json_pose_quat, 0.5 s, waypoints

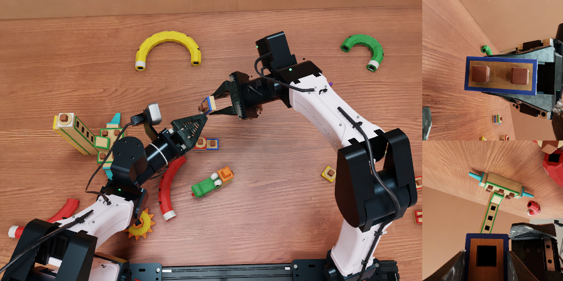R 370 22 169, -3 86 -51, -95 -19 -26, 30. L 324 61 173, 67 -72 -15, -15 -33 93, 89. Camera 19 24 908, 34 1 -94, -2 -100 -1
{"right": {"position": [0.370, 0.022, 0.169], "rotation": [0.396, -0.711, 0.497, 0.300], "gripper": 0.030}, "left": {"position": [0.324, 0.061, 0.173], "rotation": [0.557, 0.743, 0.155, 0.338], "gripper": 0.089}}

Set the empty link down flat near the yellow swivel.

{"right": {"position": [0.375, 0.014, 0.157], "rotation": [0.392, -0.698, 0.499, 0.333], "gripper": 0.000}, "left": {"position": [0.336, 0.057, 0.177], "rotation": [0.555, 0.737, 0.163, 0.349]}}
